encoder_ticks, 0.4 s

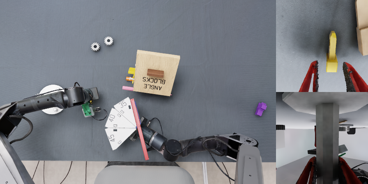R joints -19 151 -50 65 47 56, 266 68 79, 50 80 -33, -85 53 0, 24. L joints -15 136 -61 36 83 91, 385 233 31, 14 3 -99, -18 98 0, 33. Camera 279 0 995, 11 1 -99, -2 -100 -1
1826,3761,1484,2791,2583,2682,24,1880,3596,1357,2460,2995,3078,33

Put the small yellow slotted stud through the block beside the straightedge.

1824,3760,1485,2792,2586,2682,0,1881,3593,1356,2461,2987,3080,0
